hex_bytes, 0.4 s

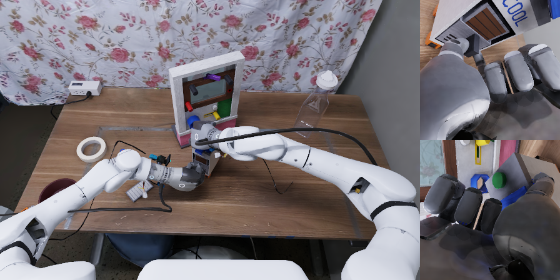R 12 788 570, 30 76 58, 88 2 -48, 70, tips -49 -129 235, -47 -216 236, -13 -144 135, 8 -147 132, 29 -154 129. L -27 883 511, 45 34 82, 87 1 -48, 9, tips -54 156 221, -56 173 222, -25 147 126, -5 153 128, 13 161 121. Camera 968, 1 81 59, 100 -2 0

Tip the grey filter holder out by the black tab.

8058048047F98017FBB698008008008008008008008008008008008008008008007BF8067D27FE96980BFFF800800800800800800800800800800800800800800800
